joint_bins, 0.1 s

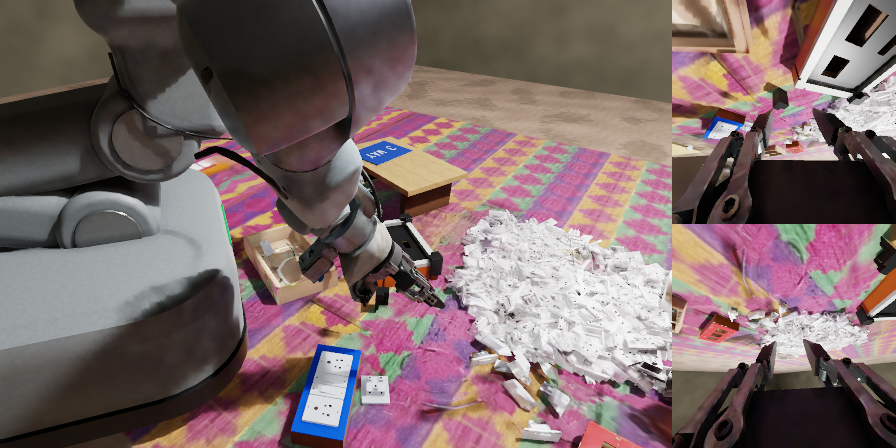R joints -36 21 -64 116 -103 -19 -51, 343 -295 171, 70 -5 -71, 7 100 0, 40. L joints 64 -73 5 -99 -144 -38 -54, 331 -44 121, 18 -47 -86, 97 23 8, 54. Camera -5 -793 663, 28 81 -51, 95 -32 0

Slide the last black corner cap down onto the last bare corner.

128 128 128 128 128 128 128 101 128 132 124 123 134 130 119 137
